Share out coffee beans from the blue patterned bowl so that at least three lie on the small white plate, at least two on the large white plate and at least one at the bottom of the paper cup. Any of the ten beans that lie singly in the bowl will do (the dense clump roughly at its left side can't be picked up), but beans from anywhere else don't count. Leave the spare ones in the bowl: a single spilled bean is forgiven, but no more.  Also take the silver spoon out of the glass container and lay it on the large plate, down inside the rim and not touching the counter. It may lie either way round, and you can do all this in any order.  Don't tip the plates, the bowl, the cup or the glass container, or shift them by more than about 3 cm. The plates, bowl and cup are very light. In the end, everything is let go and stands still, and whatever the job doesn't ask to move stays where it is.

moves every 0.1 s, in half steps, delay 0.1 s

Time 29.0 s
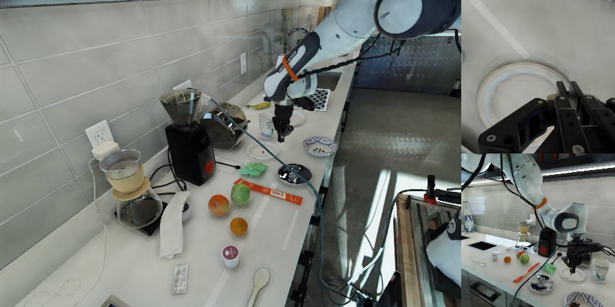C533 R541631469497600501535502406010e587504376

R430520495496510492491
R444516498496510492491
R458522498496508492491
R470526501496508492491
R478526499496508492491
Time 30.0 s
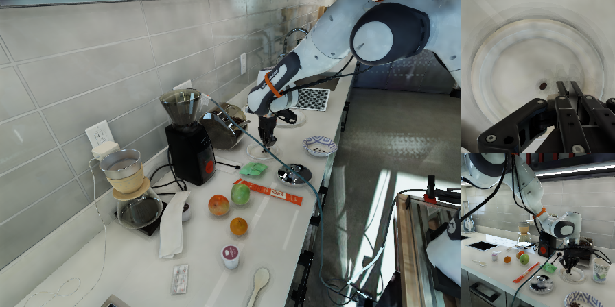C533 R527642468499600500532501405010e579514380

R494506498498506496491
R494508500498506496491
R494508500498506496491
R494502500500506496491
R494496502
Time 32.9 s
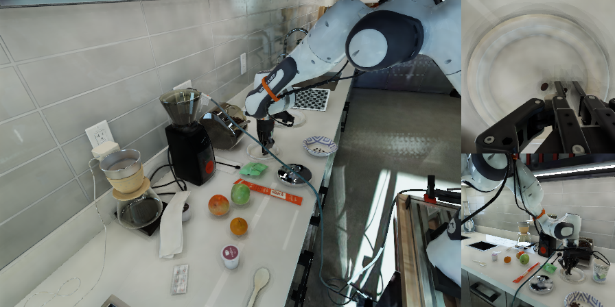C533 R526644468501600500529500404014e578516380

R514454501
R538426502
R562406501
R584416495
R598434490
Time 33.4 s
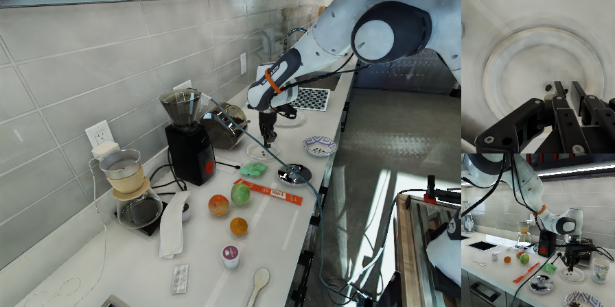C533 R530636471501600501529501404014e580512379

R603456484
R605476482
R603486484
R601490488
R598492492
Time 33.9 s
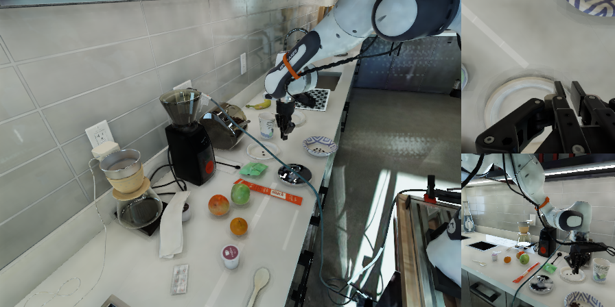C533 R549629472502600499528498404014e589503377

R598490496
R596490496
R596490498
R596490498
R596492498
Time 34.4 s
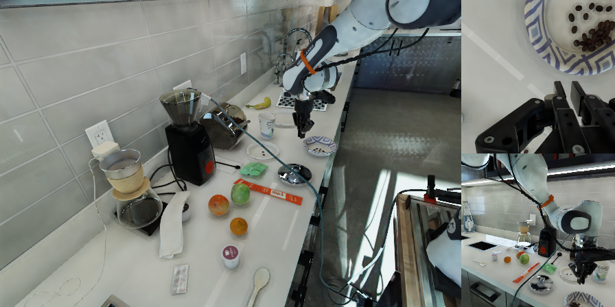C533 R568629473502600498528497404014e595499378

R592506498
R588518498
R580528497
R552522496
R530530497504498504500
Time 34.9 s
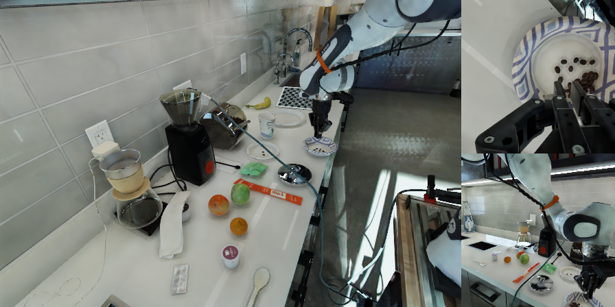C533 R585631473502600498528497404014e601498379

R514536499504498504500
R506542502506498504500
R504544504506498506500
R502542504506498506500
R500536506504500506500
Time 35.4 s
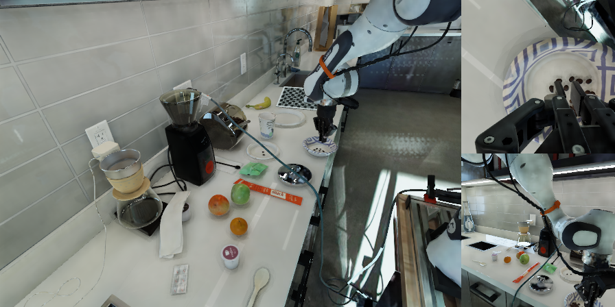C533 R590637473503600498529497404014e601499381

R496530506504500506500
R494528506504500506500
R492526508506498506500
R492526510506498506500
R492522510506498506500
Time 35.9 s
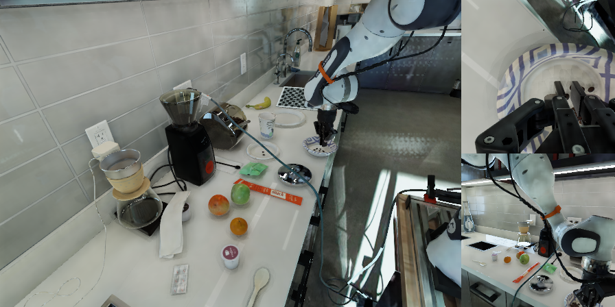C533 R591641472504600497529496404014e601501383

R492516510506500506500
R492512510506500506500
R492508510504500506500
R492506510504500506500
R492506510504500506500
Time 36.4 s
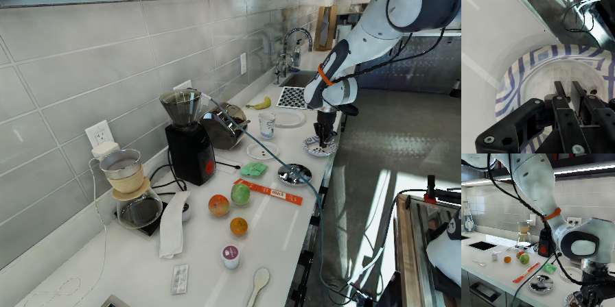C533 R591643472503600498529497404014e600502384

R494506508504500506500
R496506506
R498504502
hold
hold
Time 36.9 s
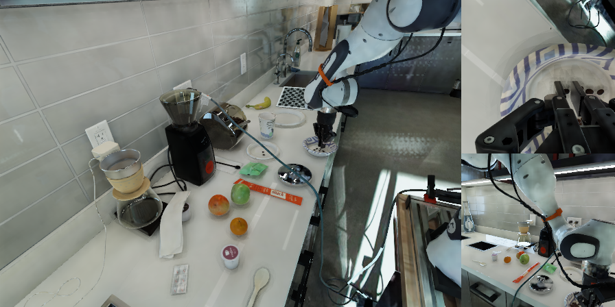C533 R590644474501600499529499404014e601502385

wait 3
R500502500
R500508500
R500510500
R500514500
R500514500
R500514502
R502510502
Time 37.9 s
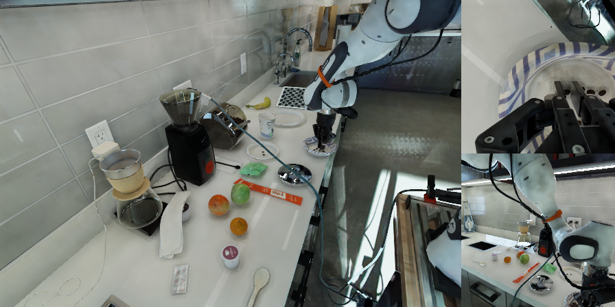C533 R590645473501600499529499404014e601503385

R502506502
R500502504
hold
hold
hold
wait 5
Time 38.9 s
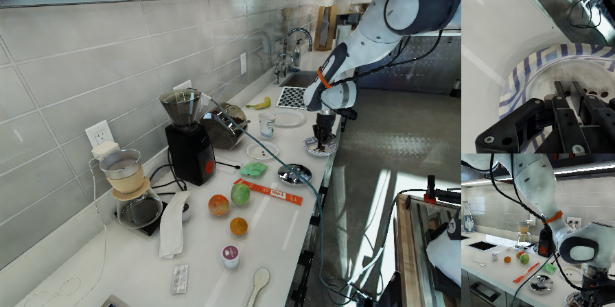C533 R589646474500600500529499404014e601503386

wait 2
R502502498500498500486
R502500498500498500486
R502500498500500500489
R502500498500500500493
R502492498500500500492
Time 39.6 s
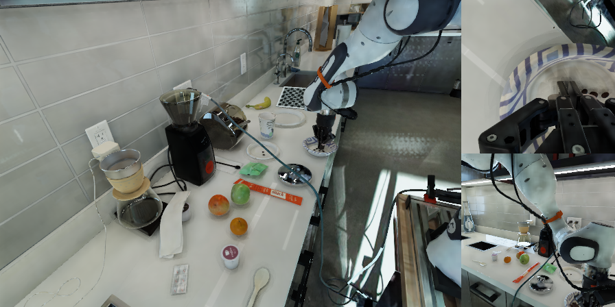C533 R589646474500600500529500404008e601503385

R502486498500500500493
R500460498
R496436498
R474402497
R452376492
R430390487
R417416485496504496493
R415446483496504494492
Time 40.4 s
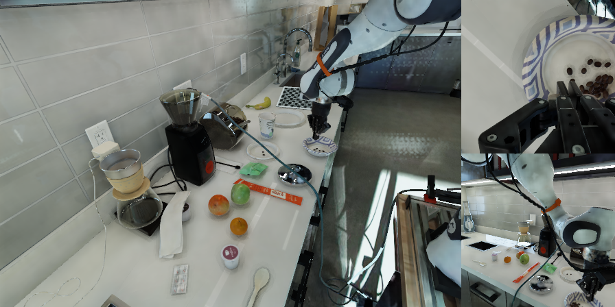C533 R581633476498600501531502405008e601499381

R441472484496504494492
R440486488496506492492
R436494493494506492492
R422498499496506494493
R434500499496504494492
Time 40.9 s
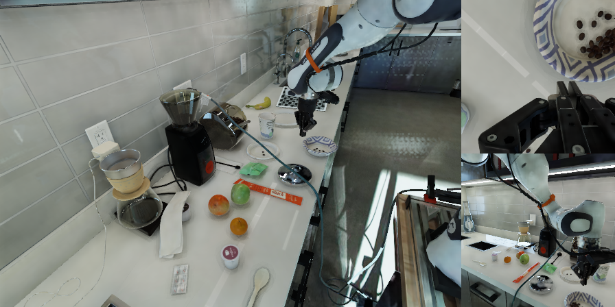C533 R566628475498600501531502405008e597499378

R432502501496504494492
R428502501496506492492
R418500503496506492492
R434498503496506492493
R432506503498504492492
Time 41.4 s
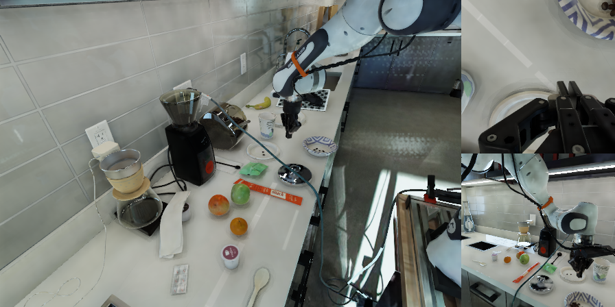C533 R551630475497600500531501405008e592503380

R430514505498504492492
R424520505498504492492
R438516503498506492492
R452524504498506492492
R466528505498506492492
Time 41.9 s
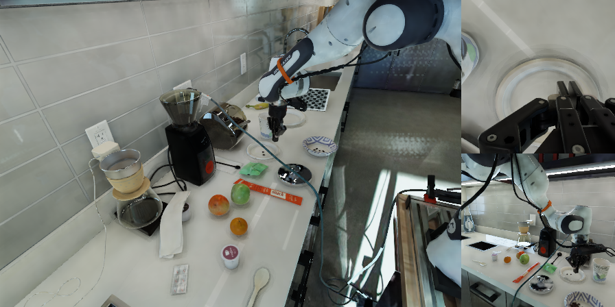C533 R537634475497600500531501405008e586510382

R474530503498504492492
R478526503498504492492
R480520501498504492492
R484510501498504494493
R490506502500504494492
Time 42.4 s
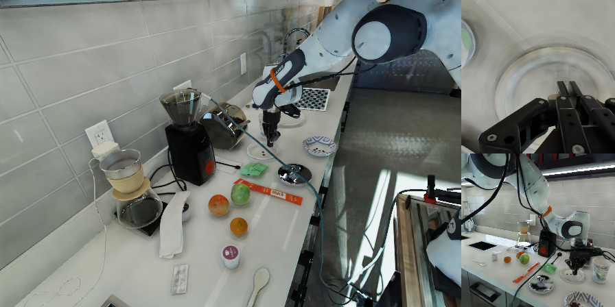C533 R532641476498600500531500405008e583516385

R492504500500504494492
R494506498500506494492
R494508498500506494492
R494510500500506494492
R494506500500504494493
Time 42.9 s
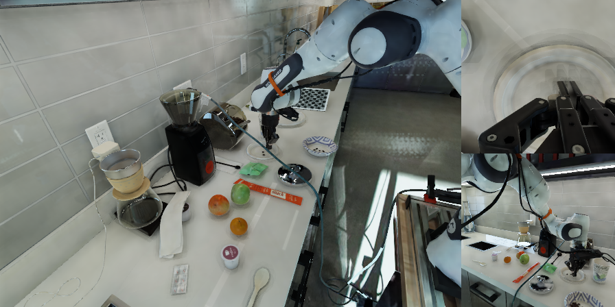C533 R531644476498600499531500405008e582518386

R494500502500504494492
R496494502502504496492
R496492502502504496492
R496490500502504496492
R496490500502504496492
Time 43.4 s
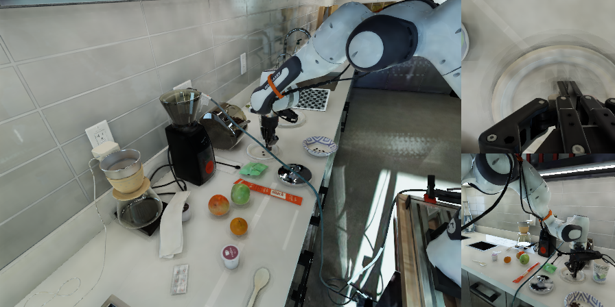C533 R531645476499600499531499405008e582519386

R498490500500504496492
R500492498
R502494496
R504498496
R506498496
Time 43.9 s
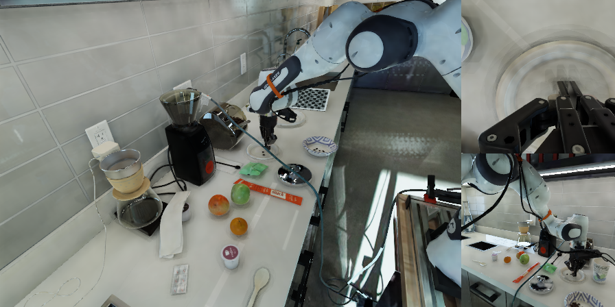C533 R530644476500600500529500404008e581519386

R506498498
R504498500
R504498500
hold
hold
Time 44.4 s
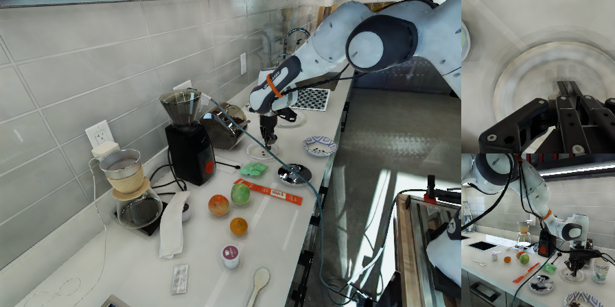C533 R530644476500600499529499404008e581519386

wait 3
R500498500500500500514
R500498500500500500508
R500498500500500500507
R500496498
R506474498
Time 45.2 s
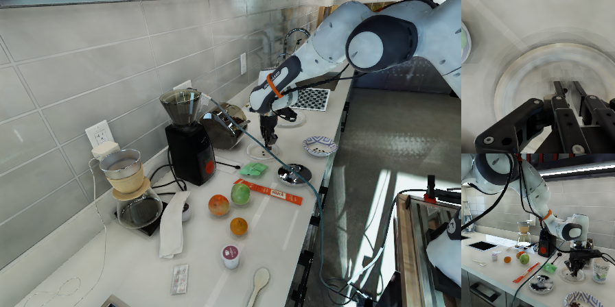C533 R531644476501600499529499404016e582518386

R514452499
R540426498
R564408493
R587422486
R601444480
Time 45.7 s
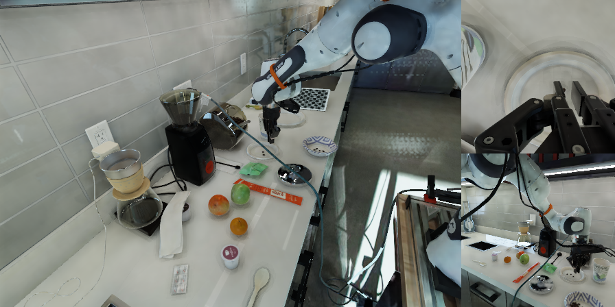C533 R535634478501600500528500404016e584514384

R607464476
R607484474498494502500
R605494476500494502500
R601498480502494502500
R571498485504494504500
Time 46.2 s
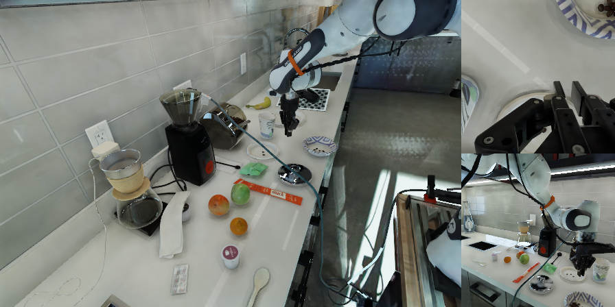C533 R554628477503600497527497404016e592504381

R569498487506494504500
R575498489506494504500
R586498490506494504500
R568498493506494504500
R570508493506494504500
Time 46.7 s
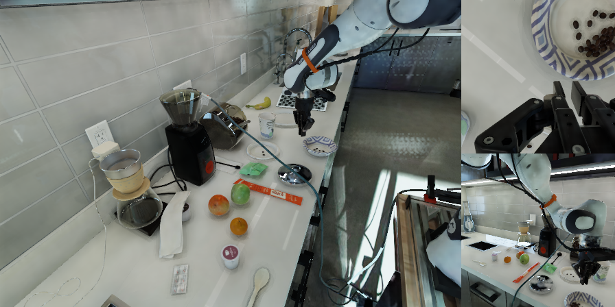C533 R569628475503600497527497404016e597500380

R570520493506494504500
R574530493506494504500
R558526494506494504500
R540532496506494504500
R522538497506496506500
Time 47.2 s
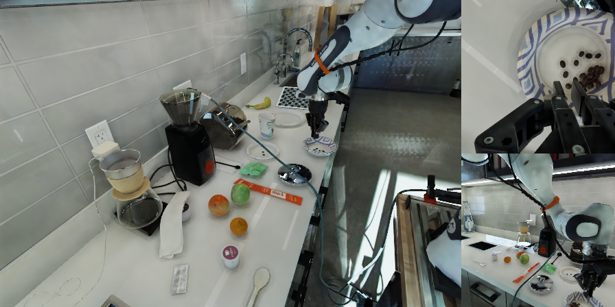C533 R582632475503600497527496404016e601499381

R512542498506496506500
R508546500506496506500
R506544504504496506500
R500542506504496506500
R496536508506496508500
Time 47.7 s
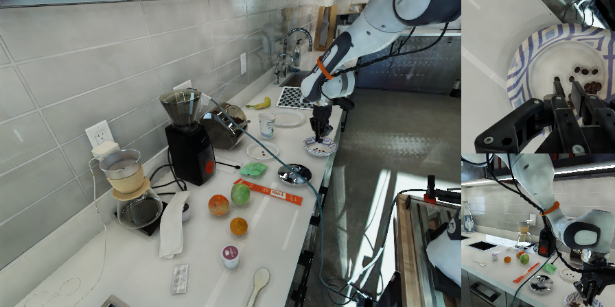C533 R586637473504600497528496404016e602500382

R492534510506496508500
R492532510506496508500
R492532510506498508500
R492528510506498506500
R492522510506498506500
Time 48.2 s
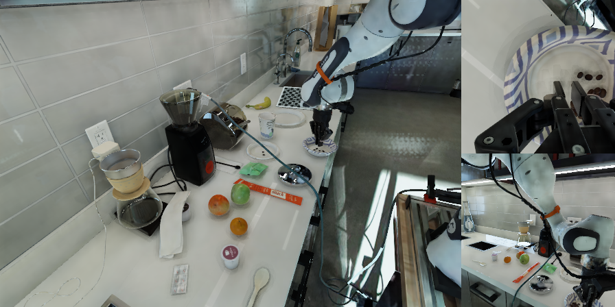C533 R586641473504600497528496404016e601501384

R492518510506498506500
R492514510506498508500
R492512510506498508500
R492512510504498508500
R496512506504498506500
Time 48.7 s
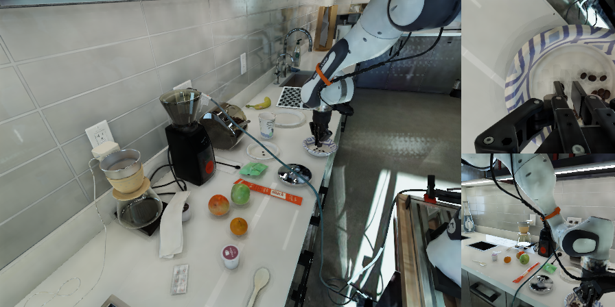C533 R586642474502600498528498404016e601502384

R498510504
R498506500
hold
hold
R500496498
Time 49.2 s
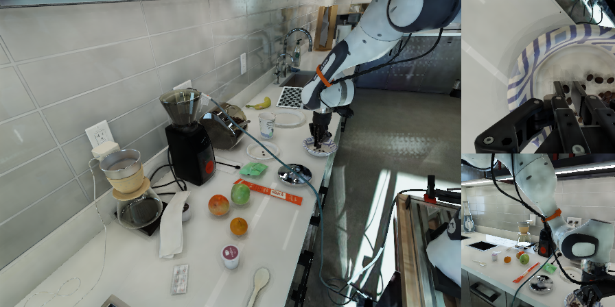C533 R585644474500600500529500404016e602503386

R500496498
R502496498
R502496498
R502496498
R502496498
R502496498
R500500498
R500506500
R500508500
R500512500
R500514500
R500516502
R498514504
R498512504
R498512506
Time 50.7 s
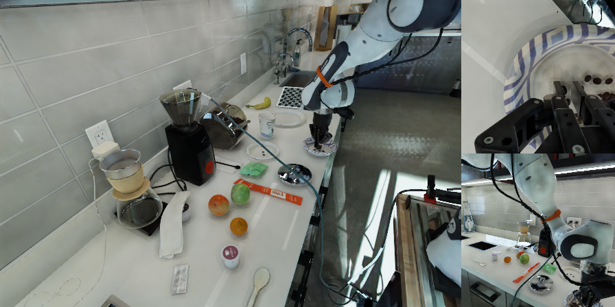C533 R586645474500600500529500404016e602503386

R498512506
R498512506
R498510506
R498508506
R498504506
R498502506
R498502506
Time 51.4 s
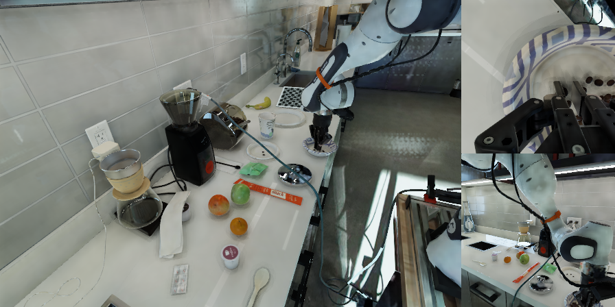C533 R586646474500600500529500404016e602504386

R498502504
hold
hold
hold
hold
R500502498498500498485
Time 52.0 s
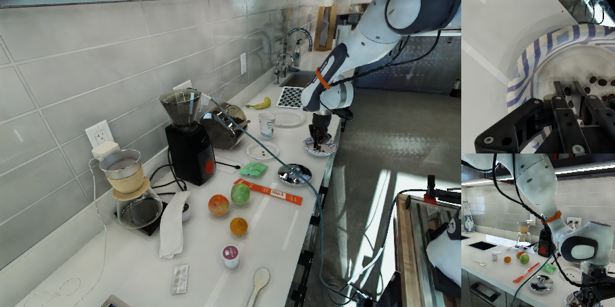C533 R585646475500600500529500404016e602504386

R500500498498500498485
R500500498498500498488
R500500496498500498493
R500492496498500498493
R500486496498500498493
R500462498
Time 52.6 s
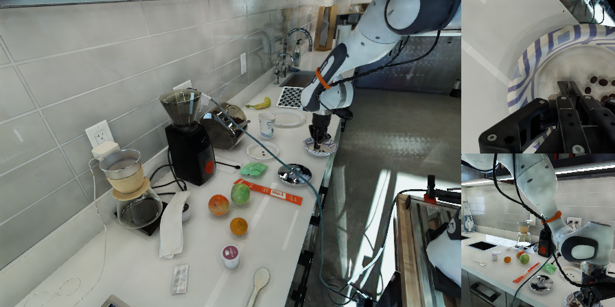C533 R585646475500600500529500404007e602504386

R500438500
R493404520510496500493
R491376536522494503493
R486386551528494503493
R481408563530494503493
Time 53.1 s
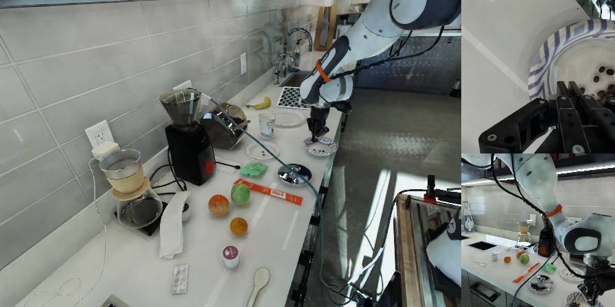C533 R583637480498600505531505405007e602502385

R479436571532492503493
R486462553524494501493
R484478559524494501493
R477488573524492501493
R470494589528492503493
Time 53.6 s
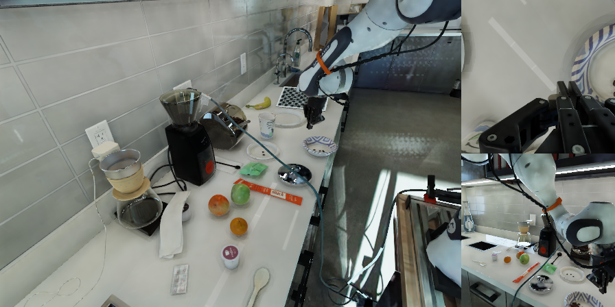C533 R578627493495598521533522408007e603501383

R475496573522494503493
R475498579524494503493
R472494587526492505493
R468492597530492505493
R475492579524494505493
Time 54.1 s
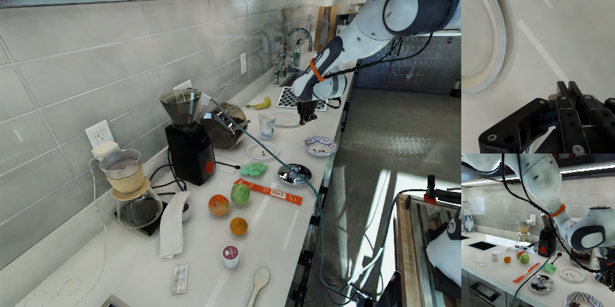C533 R573628505492594533536533413007e601506388

R473492581524494505493
R468490587526494505493
R464488599530492507493
R471488581524494505493
R471490585524494505493
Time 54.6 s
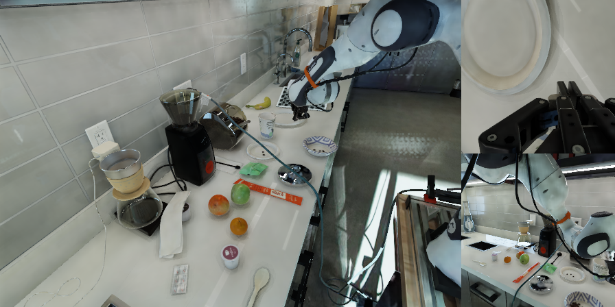C533 R568629519489589545537546419007e600514394

R468488591526494505493
R462486603530492507493
R469488583526492505493
R471496585526492505493
R468502591528492505493
